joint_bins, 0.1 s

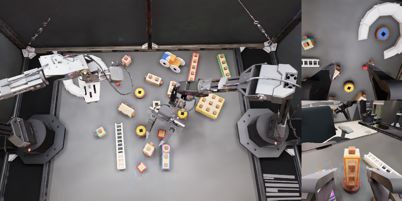R joints -22 25 23 -98 -73 45, -34 -9 101, -82 51 -27, 53 85 1, 50. L joints 25 -6 18 8 83 10, 153 221 177, 8 12 -99, 98 19 10, 56. Camera -146 0 925, 31 0 -95, -3 -100 -1

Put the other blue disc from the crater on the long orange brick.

128 124 128 128 131 131 233 134 138 123 130 130 130 255
